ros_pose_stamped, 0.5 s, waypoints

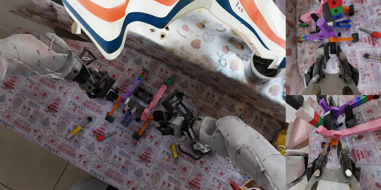R 350 93 41, -16 87 -47, 83 -13 -53, 23. L 363 247 34, 1 -78 -63, -97 14 -19, 19. Camera 202 52 1030, 20 11 -97, 46 -89 0
right_pose: {position: {x: 0.3505, y: 0.0925, z: 0.0414}, orientation: {x: -0.729, y: -0.450, z: -0.185, w: 0.481}}
right_gripper: {position: 0.0229}
left_pose: {position: {x: 0.3628, y: 0.2473, z: 0.0341}, orientation: {x: 0.560, y: -0.706, z: 0.344, w: 0.262}}
left_gripper: {position: 0.0194}

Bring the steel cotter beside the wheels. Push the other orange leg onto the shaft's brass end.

right_pose: {position: {x: 0.3512, y: 0.1031, z: 0.0413}, orientation: {x: -0.728, y: -0.451, z: -0.185, w: 0.482}}
right_gripper: {position: 0.0004}
left_pose: {position: {x: 0.3628, y: 0.2486, z: 0.0333}, orientation: {x: 0.561, y: -0.706, z: 0.343, w: 0.262}}
left_gripper: {position: 0.0000}
